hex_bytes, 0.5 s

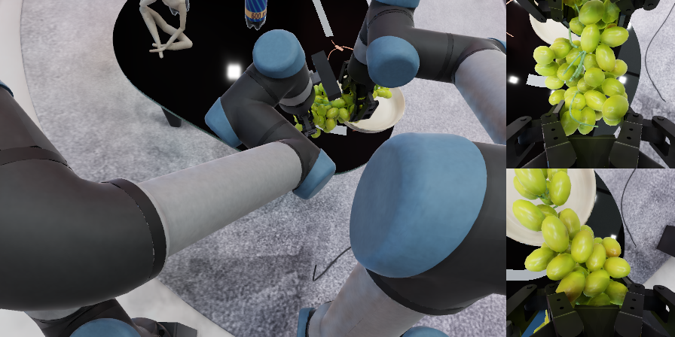R 238 733 501, -5 99 -14, 25 -13 -96, 45. L 131 723 474, 29 93 22, 30 13 -95, 55. Camera 882, 2 90 43, 100 -2 0

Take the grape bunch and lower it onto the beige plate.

8027F97F9800800800F23800800800800800800000
